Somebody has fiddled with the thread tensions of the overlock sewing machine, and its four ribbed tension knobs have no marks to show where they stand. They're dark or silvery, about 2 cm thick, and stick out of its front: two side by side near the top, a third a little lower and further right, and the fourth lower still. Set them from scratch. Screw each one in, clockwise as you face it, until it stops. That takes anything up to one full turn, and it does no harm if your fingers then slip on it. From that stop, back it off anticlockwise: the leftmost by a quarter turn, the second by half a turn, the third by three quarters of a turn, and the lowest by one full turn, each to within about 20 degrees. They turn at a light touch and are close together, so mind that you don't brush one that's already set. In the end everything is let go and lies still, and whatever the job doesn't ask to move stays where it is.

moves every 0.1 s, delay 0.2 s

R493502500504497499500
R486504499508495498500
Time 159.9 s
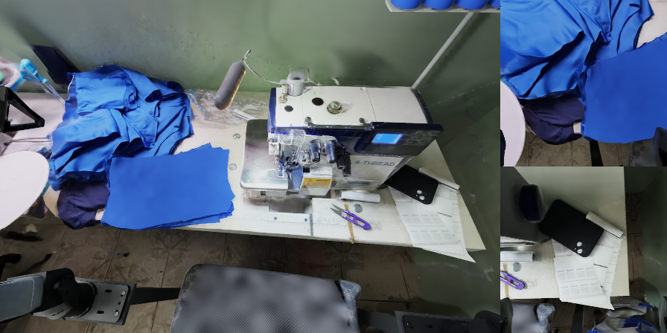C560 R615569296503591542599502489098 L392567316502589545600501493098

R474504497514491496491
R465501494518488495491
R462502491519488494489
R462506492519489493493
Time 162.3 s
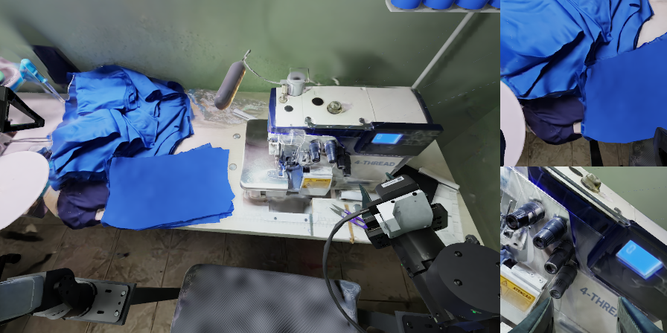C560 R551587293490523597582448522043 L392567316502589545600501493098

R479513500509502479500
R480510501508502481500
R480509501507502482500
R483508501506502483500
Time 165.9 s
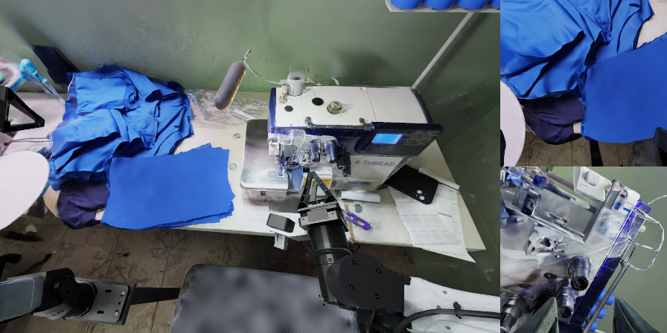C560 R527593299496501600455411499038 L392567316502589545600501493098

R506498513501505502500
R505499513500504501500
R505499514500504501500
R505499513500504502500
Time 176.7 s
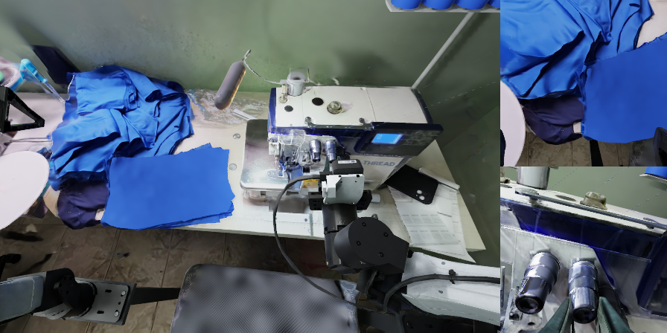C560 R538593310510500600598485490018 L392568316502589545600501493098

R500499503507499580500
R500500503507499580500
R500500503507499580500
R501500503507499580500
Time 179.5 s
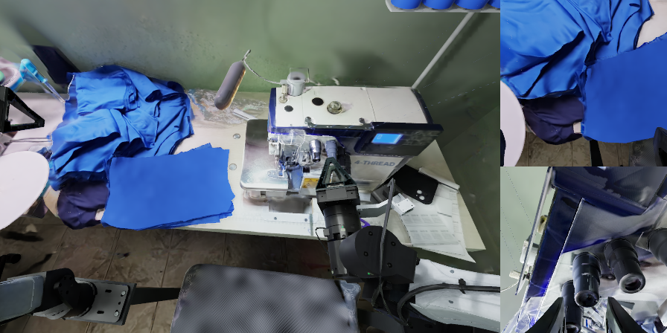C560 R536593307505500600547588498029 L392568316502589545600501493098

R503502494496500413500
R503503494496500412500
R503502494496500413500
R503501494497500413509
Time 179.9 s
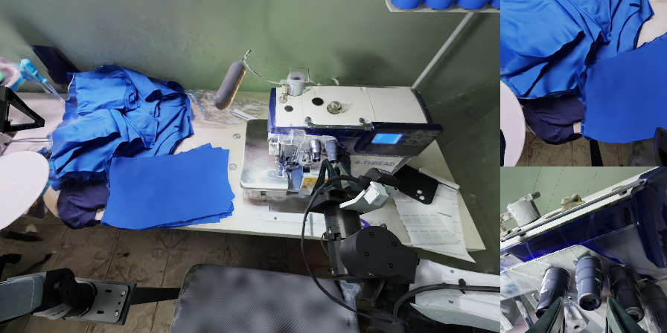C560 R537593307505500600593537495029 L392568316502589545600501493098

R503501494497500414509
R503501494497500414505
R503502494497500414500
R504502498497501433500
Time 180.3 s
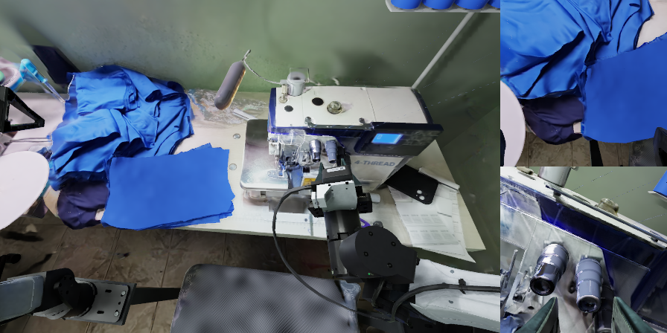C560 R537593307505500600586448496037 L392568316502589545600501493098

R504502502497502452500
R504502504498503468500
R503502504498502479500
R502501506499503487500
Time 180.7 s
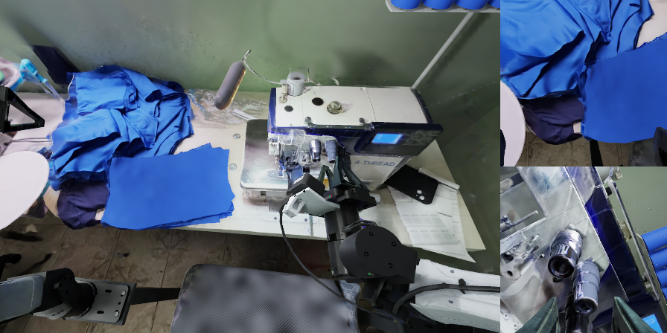C560 R537593307505500600541409498037 L392568316502589545600501493098

R502502507499503492500
R501502505499502494495
R501502503499502496495
R500502501500501496494
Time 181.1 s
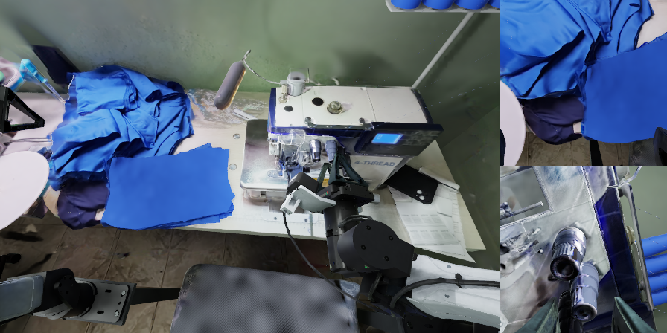C560 R538593309507500600530405498036 L392568316502589545600501493098

R501502501500501497494
R501503501499501496494
R502502501499501497494
R501502500499501497494
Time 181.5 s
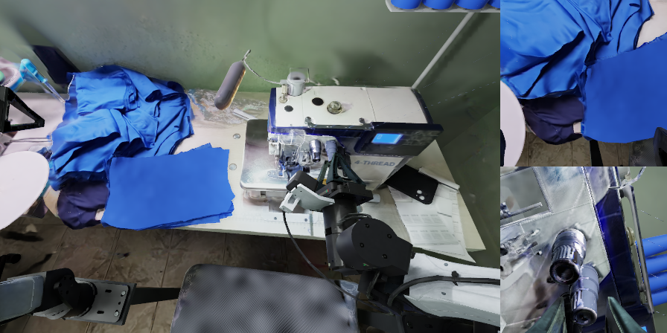C560 R537592309508499600529404497029 L392568316502589545600501493098

R501500500500501499494
R501500502500501499494
R501500504500501500494
R501501503500501500494
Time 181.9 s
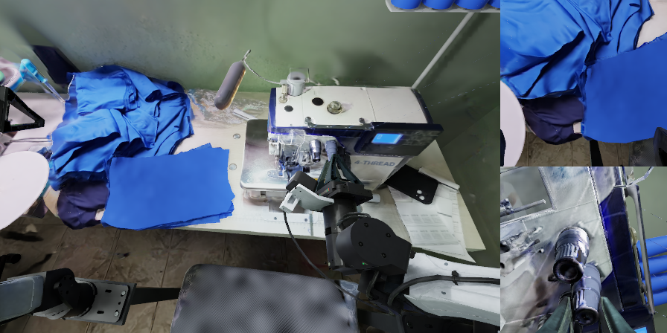C560 R538593310508500600527404498019 L392568316502589545600501493098

R501501503500501500495
R501501503500501500495
R501501503500501500507
R501501503
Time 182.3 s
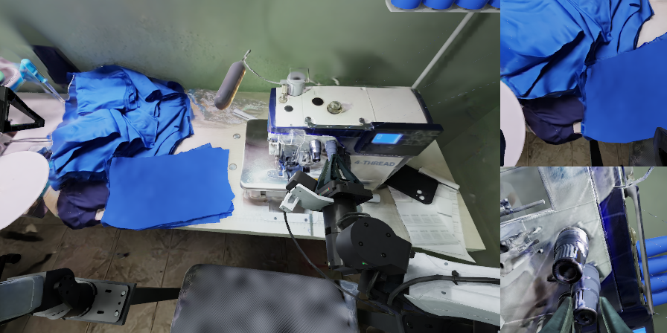C560 R538593310508500600527404498018 L392568316502589545600501493098

R501501503
R501501503
R501501503
R501501503502501524500
R501501503504501548500
R501501503506501568500
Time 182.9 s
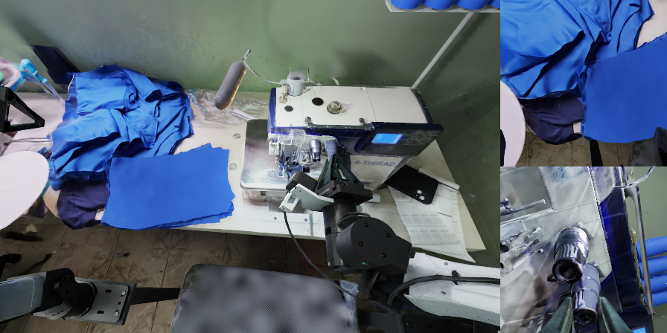C560 R538593310508500600526404498018 L392568316502589545600501493098

R501501503506500578500
R501501503507500583500
R501501503507500586500
R500502503507500587500
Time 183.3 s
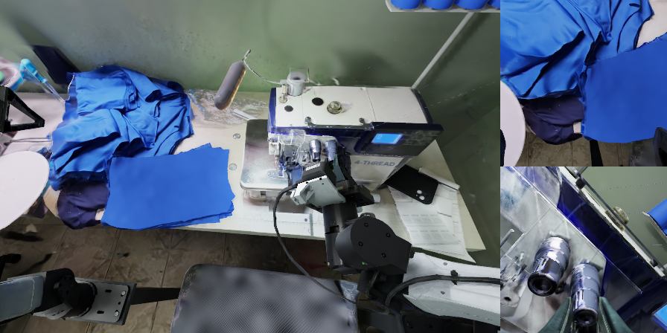C560 R538593310509500600576436493018 L392568316502589545600501493098

R500502503507499587500
R500502503507499587500
R500502503507499586500
R499502503508499586500
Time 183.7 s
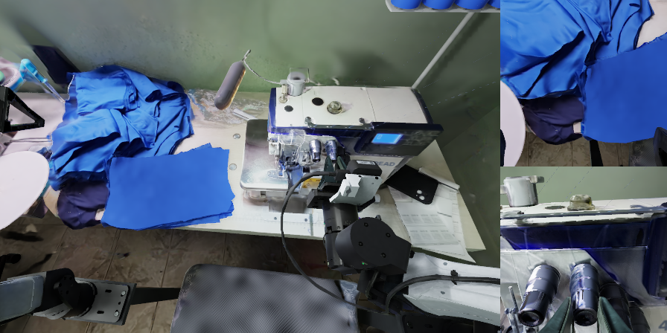C560 R538593310509500600600503491018 L392568316502589545600501493098

R499501503508499586500
R499502503508499586500
R499501503508498587500
R499501503508498587500
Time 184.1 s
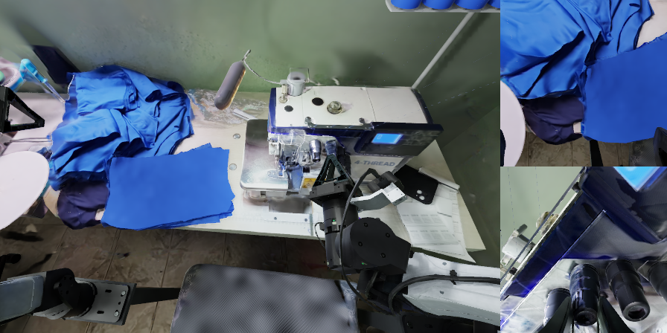C560 R538593310510500600565576494018 L392568316502589545600501493098

R499501503508498587500
R498501503506498564500
R500500500500500500500
R500500500500500500500
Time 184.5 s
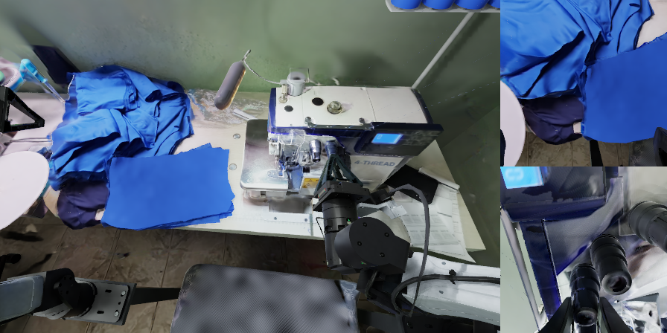C560 R538593310510500600490599501018 L392568316502589545600501493098

hold
R500500500500500504500
hold
hold
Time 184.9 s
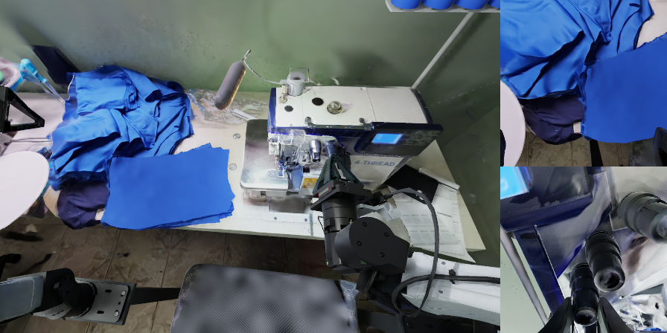C560 R538593310510500600475597503018 L392568316502589545600501493098

hold
R500500502499500494500
R500500503499500487500
R500500503497500466500
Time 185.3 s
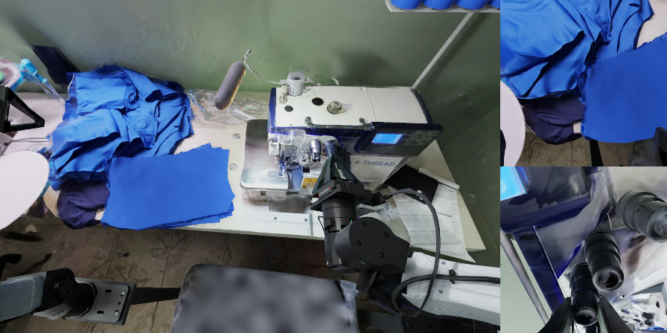C560 R538593310510500600474596503018 L392568316502589545600501493098

R500500503495500448500
R500500503494501435500
R500500503493501428500
R500501503493501425500
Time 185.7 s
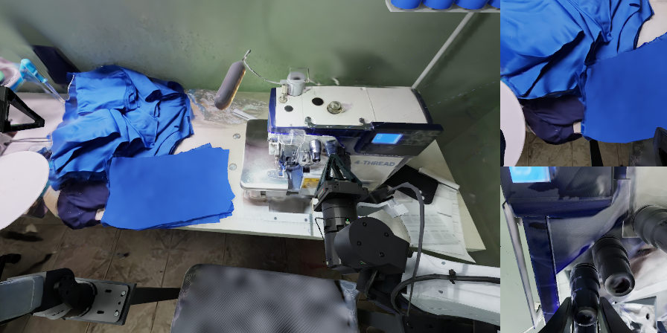C560 R538593310510500600504600500018 L392568316502589545600501493098

R500500503493501424500
R500501503492501423500
R500501503492501422500
R500501503492501422500
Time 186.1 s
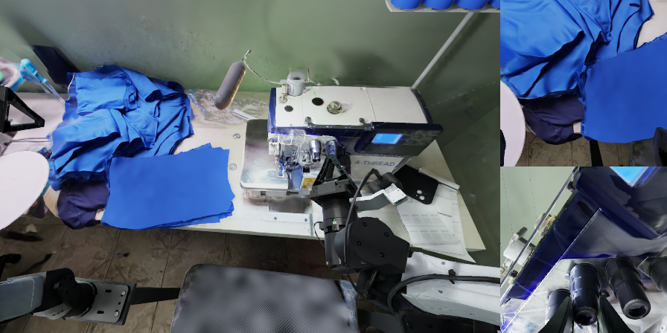C560 R538593310510500600568573493018 L392568316502589545600501493098

R500501503492501422500
R500501503492501421500
R500501503492501421500
R500501503492501422500
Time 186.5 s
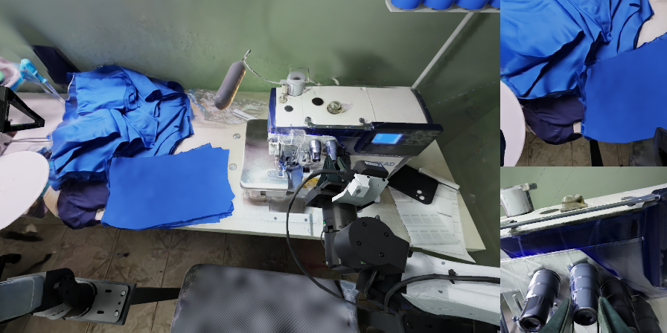C560 R538593310510500599598517490018 L392568316502589545600501493098

R500501503492501422500
R501501503492501422500
R501501503492501422500
R501501503495500444500
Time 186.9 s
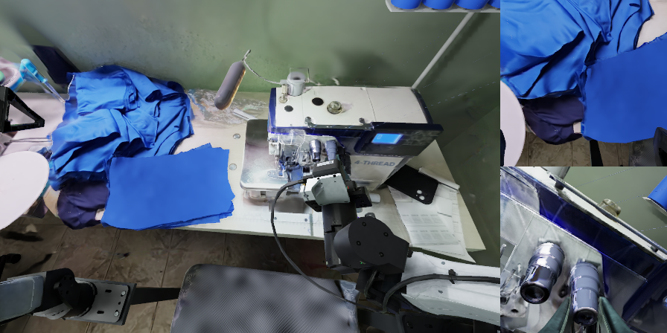C560 R538593310510500599577437492018 L392568316502589545600501493098

R501501503497500465500
R501501502498500482500
R501501503499500491500
R501501503499500496500
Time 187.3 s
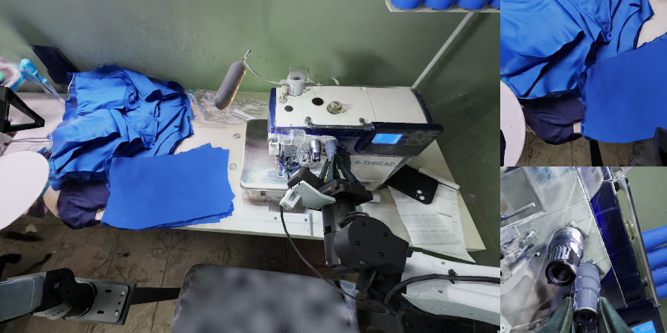C560 R538593310510500599535406496018 L392568316502589545600501493098

R501501502
R501500502
R501501502
R500501496500498499514
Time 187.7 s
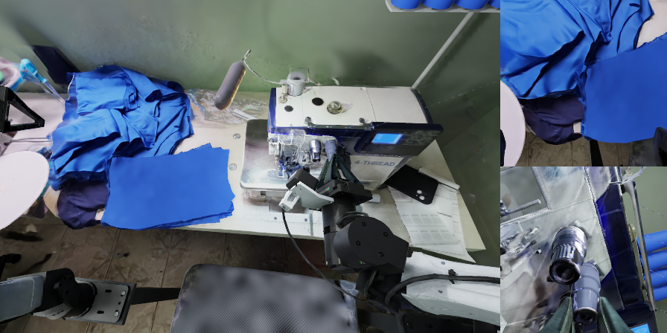C560 R538593310510500599530405497018 L392568316502589545600501493098

R499501489500496499510
R499501485500495499500
R500501482500494500500
R505502482500495501500
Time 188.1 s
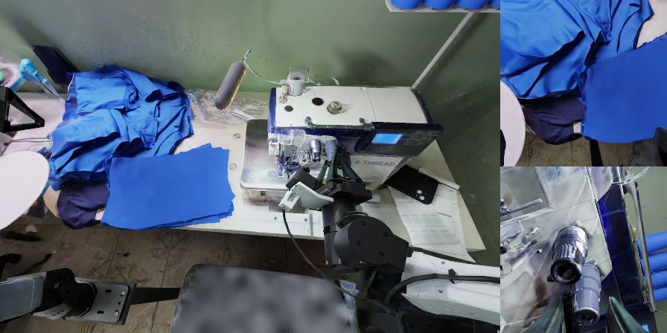C560 R538593310510500600529404497030 L392568316502589545600501493098

R510504484501496501500
R514509488
R514511491
R510509493
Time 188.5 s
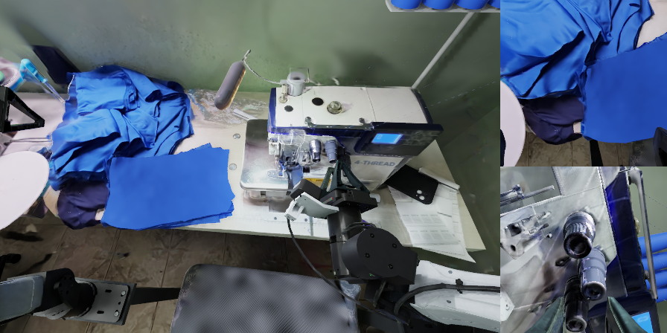C560 R539595307507500600528404498029 L392568316502589545600501493098

R507507495499498499509
R505505496499498499509
R506504501500500500505
R506503504
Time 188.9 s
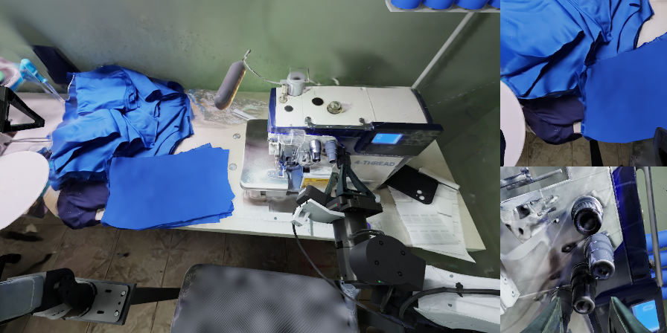C560 R542597305505500600528404498035 L392568316502589545600501493098

R505504506500502500500
R502505504
R500503504
R499498505500501502500
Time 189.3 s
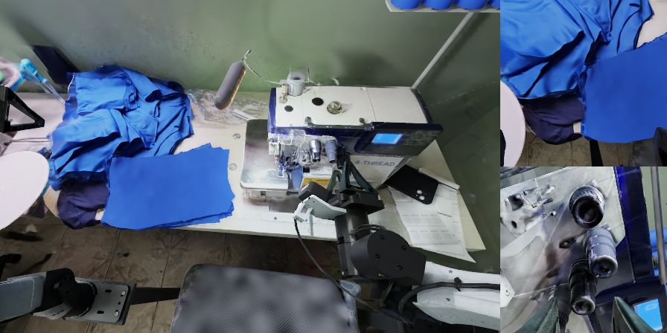C560 R544598307507500600527404498037 L392568316502589545600501493098

R498498504500501502495
R498499502500500502495
R499501500500500502494
R499501500500500502494
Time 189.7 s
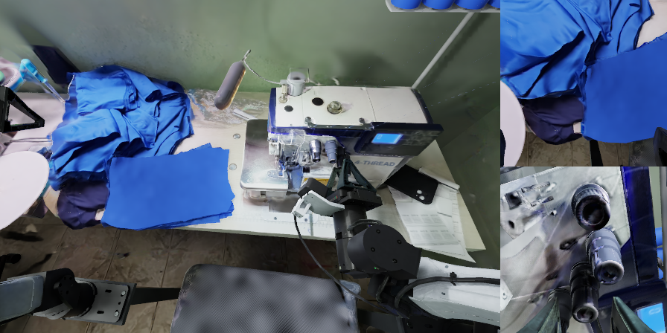C560 R544598308509500600526404498034 L392568316502589545600501493098

R499501500500500502494
R499501500500500502494
R499500500500500502494
R499500500500500502494
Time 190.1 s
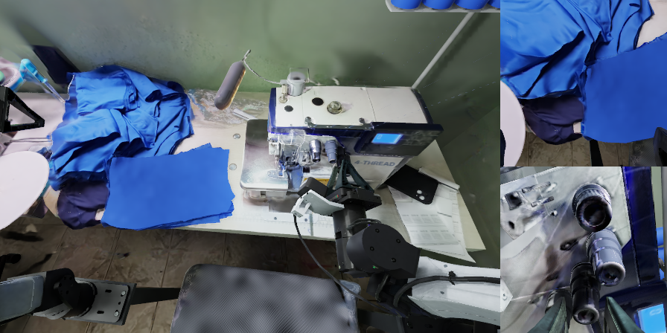C560 R544598309509500600526404498027 L392568316502589545600501493098

R500500501500500501494
R500500503500501501494
R500501503500501500494
R500501502500501500495
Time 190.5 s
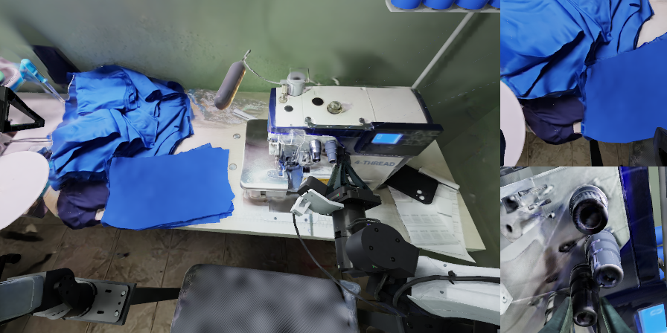C560 R543598309509500600528404497018 L392568316502589545600501493098

R500501502500501499495
R501501502500501499507
R500501502
R500501502
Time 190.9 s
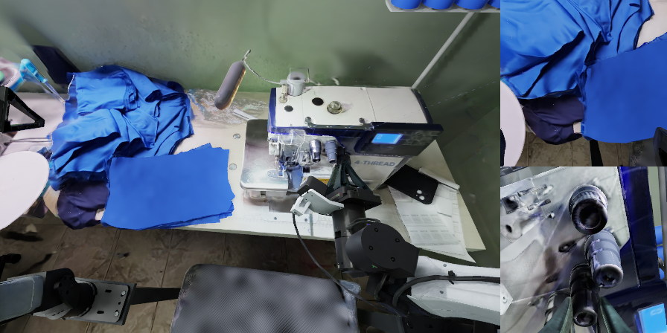C560 R543598309510500600529404497018 L392568316502589545600501493098

R501501502
R500501502
R500501502502500523500
R500501502504500547500
R500501502506500566500
R500501502507499576500
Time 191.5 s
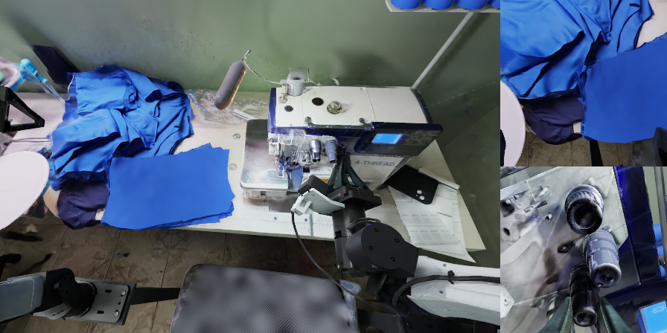C560 R543598309510500600538408496018 L392568316502589545600501493098

R500501502508499580500
R500501502508499582500
R500502502508499583500
R500502502508499584500
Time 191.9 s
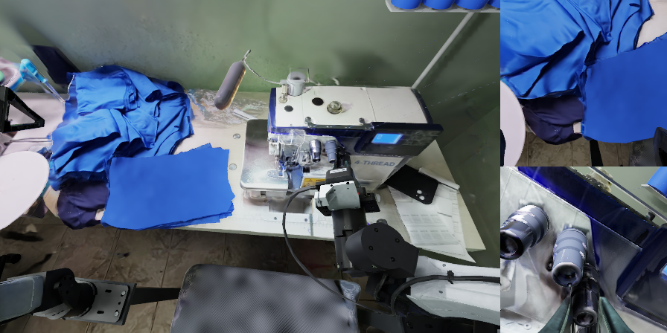C560 R543598309510500599589456491018 L392568316502589545600501493098

R500502502508499584500
R500502502508499584500
R500502502508499584500
R500501502508498584500
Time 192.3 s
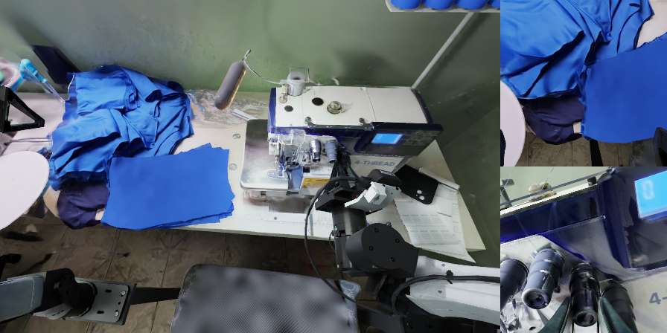C560 R543598309510500599593536490018 L392568316502589545600501493098

R500500500500500500500
R500500500500500500500
R500500500499500493500
hold
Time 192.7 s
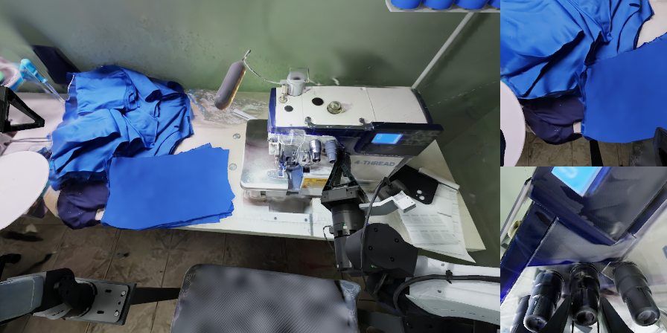C560 R543598309510500599558581494018 L392568316502589545600501493098

hold
hold
hold
R500500501499500492500
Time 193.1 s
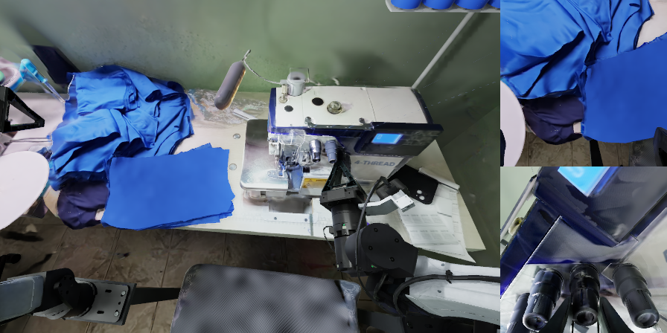C560 R543598309510500599562578494018 L392568316502589545600501493098

R501500503499500485500
R501500503496500462500
R500500503494500442500
R500500502493500427500
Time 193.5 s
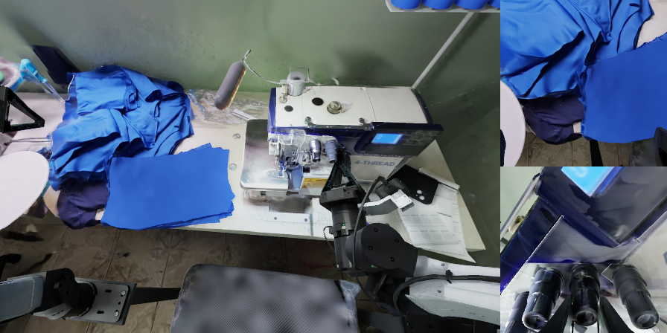C560 R543598309510500599567574493018 L392568316502589545600501493098

R500500502492501418500
R500500503492501414500
R500500503491501413500
R500500503491501412500
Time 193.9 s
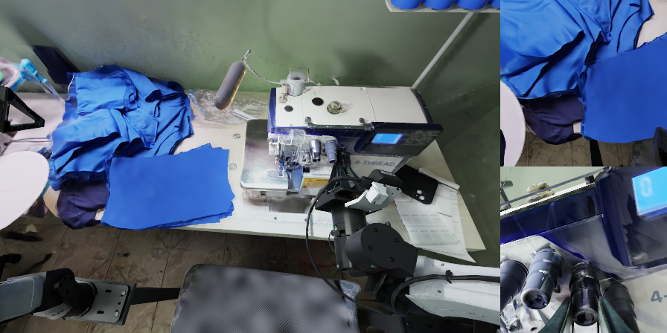C560 R543598309510500599598519490018 L392568316502589545600501493098

R500500503491501412500
R500500503491501412500
R500500503491501412500
R500500502494500436500
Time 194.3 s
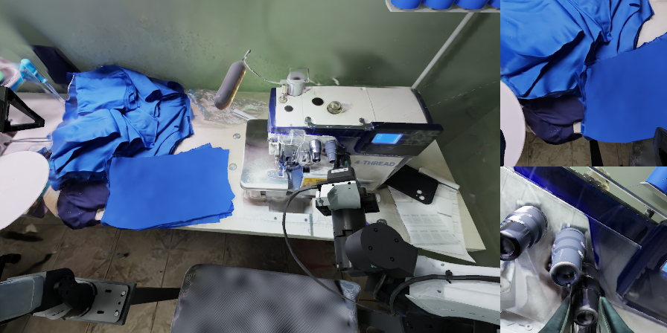C560 R544598309510500599580441492018 L392568316502589545600501493098

R500500502496500459500
R499500496498498478514
R499500489499495487510
R499500485499494492500
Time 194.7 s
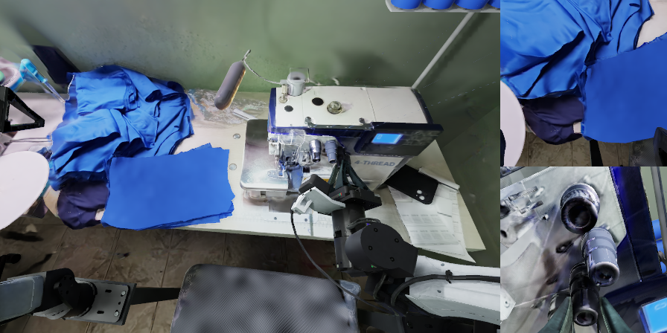C560 R544598309510500599534406496021 L392568316502589545600501493098

R500500482499494494500
R500497486501495519500
R501497490502497541500
R502499493503498559500
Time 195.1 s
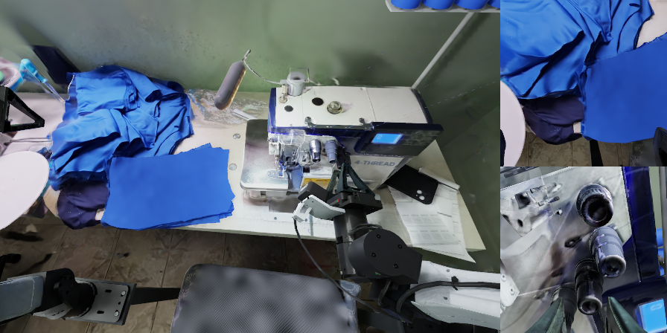C560 R543599307508501600527404499029 L392568316502589545600501493098

R502498493504498569500
R503498494504498574500
R503499494503498575500
R503500494503498576500
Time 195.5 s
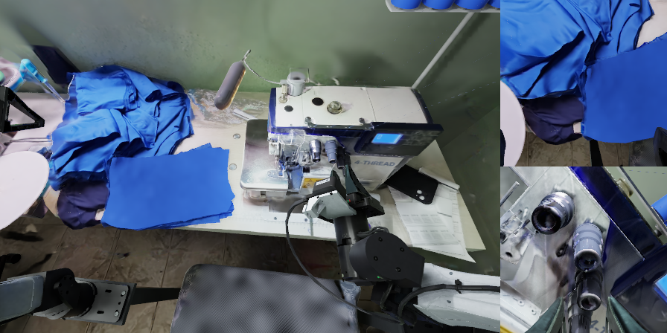C560 R543598306506501600567425496029 L392568316502589545600501493098

R503499494503498577500
R503498494504498578500
R503498494504498578500
R503498494504498578500
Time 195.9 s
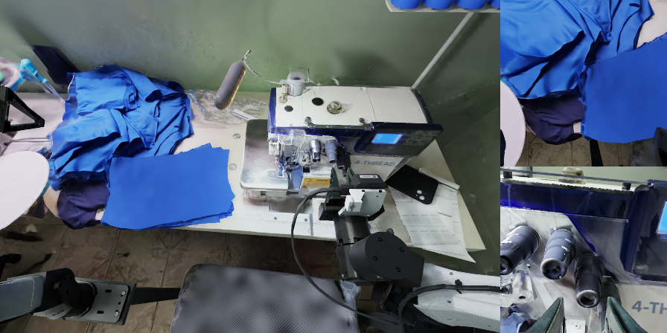C560 R543598306506501600600499494029 L392568316502589545600501493098

R503499494504498577500
R503499494504498577509
R503500494503498577509
R503500494503498577505
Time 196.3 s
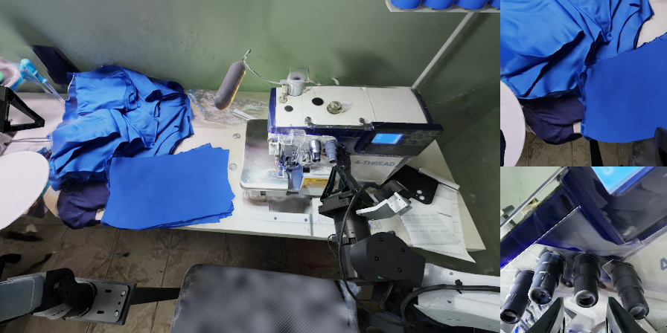C560 R543598306506500600572569495031 L392568316502589545600501493098

R503500494503498577500
R503499499503499559500
R504499502503500541500
R503499505502501526500
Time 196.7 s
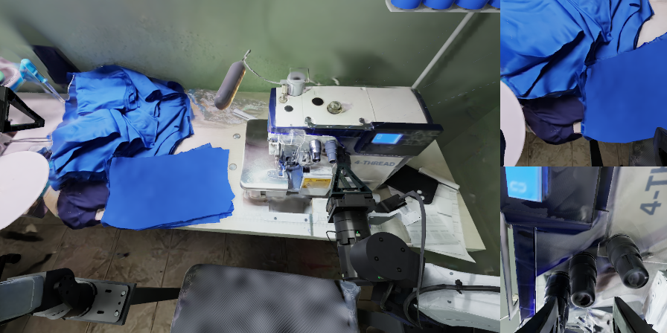C560 R543598306506500600506600499037 L392568316502589545600501493098

R502500504501501516500
R501501506500502509500
R501500507500502504500
R501501506500502501495
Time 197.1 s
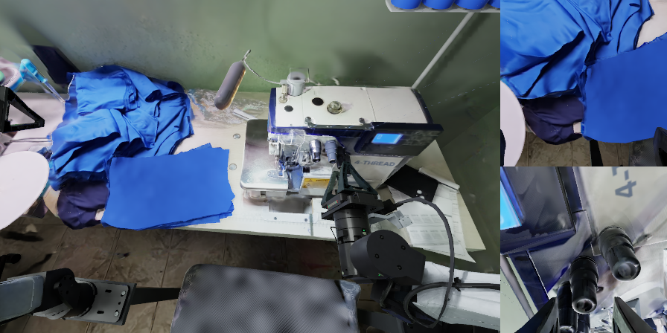C560 R543597307507500600476597502037 L392568316502589545600501493098

R501501503500501500495
R501501501500500499494
R501500501500500499494
R501500501500500498494
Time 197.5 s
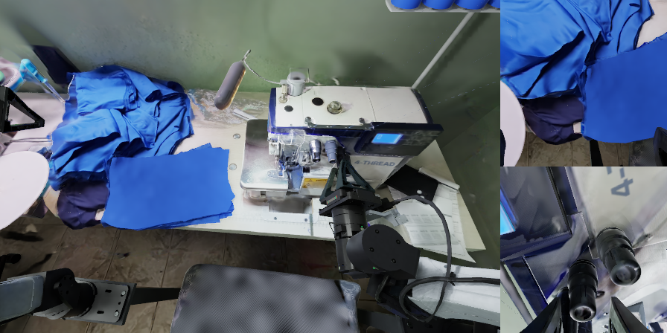C560 R543598308509500600473596502032 L392568316502589545600501493098

R500500500500500498494
R500500500500500498494
R500500500500500498494
R500500502500500499494
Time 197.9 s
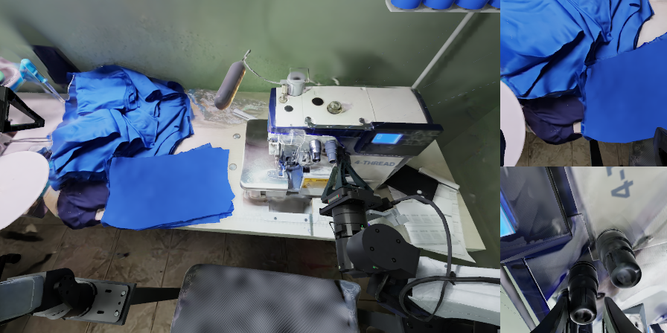C560 R543598309509500600473596502023 L392568316502589545600501493098

R500500504500501499494
R500500503500501499494
R500500503500501499495
R500500503500501499495
